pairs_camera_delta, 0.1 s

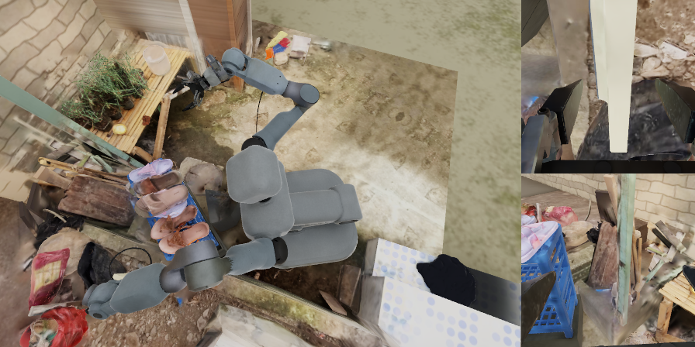R -357 -306 1038, -83 56 9, -51 -81 28, 101. L -521 455 1005, -21 25 94, -25 92 -30, 61. Camera 1307, 0 -36 -93

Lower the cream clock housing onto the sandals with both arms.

L: position x=+3 y=+10 z=+25 rotation rx=+0.0 ry=+0.2 rz=-0.2 grip=-3
